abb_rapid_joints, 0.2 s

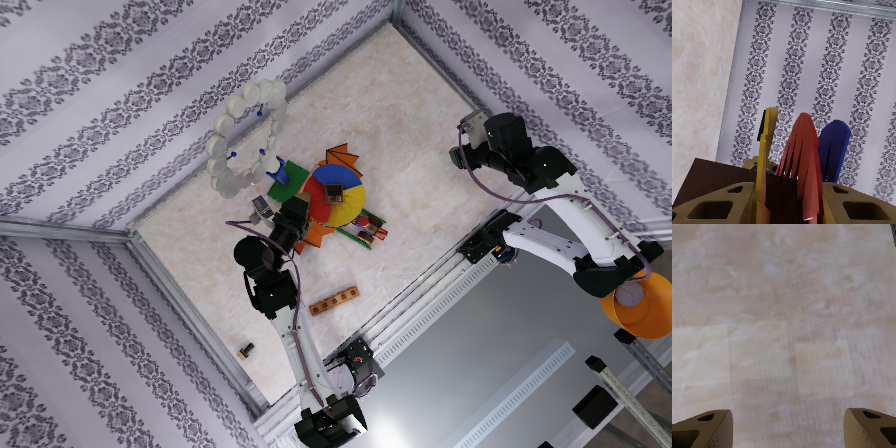R joints -6 59 54 -50 6 -1, 269 -348 181, 54 -17 -82, -14 -98 11, 48. L joints -11 92 70 6 55 -84, 402 71 292, 35 -92 -17, 19 -11 98, 26. Camera 259 98 950, 9 -6 -99, -65 -76 -1
T_ROB_R: MoveAbsJ [-6.3,59.2,53.9,-50.0,6.0,-1.5], vmax, fine, tool0;
T_ROB_R: g_MoveTo 47.5;
T_ROB_L: MoveAbsJ [-10.9,92.4,69.9,6.1,55.5,-83.9], vmax, fine, tool0;
T_ROB_L: g_MoveTo 26.0;

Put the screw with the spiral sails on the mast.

T_ROB_L: MoveAbsJ [-11.4,93.5,70.8,8.2,55.1,-84.6], vmax, fine, tool0;
T_ROB_L: g_MoveTo 0.0;
